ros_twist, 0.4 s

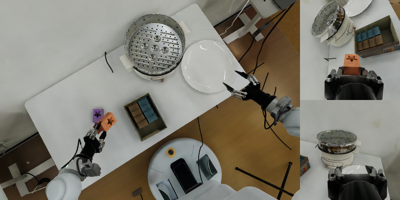R 400 -362 268, 88 15 -45, 23 -97 12, 71. L 508 230 225, 48 -53 -70, -79 8 -61, 45. Camera 406 39 1059, 11 -6 -99, -52 -86 -1

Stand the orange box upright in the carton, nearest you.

right_twist: {linear: {x: 0.000, y: 0.000, z: 0.000}, angular: {x: 0.00, y: 0.00, z: 0.00}}
right_gripper: {position: 0.072}
left_twist: {linear: {x: -0.172, y: -0.184, z: 0.077}, angular: {x: 1.22, y: -0.33, z: -1.16}}
left_gripper: {position: 0.041}
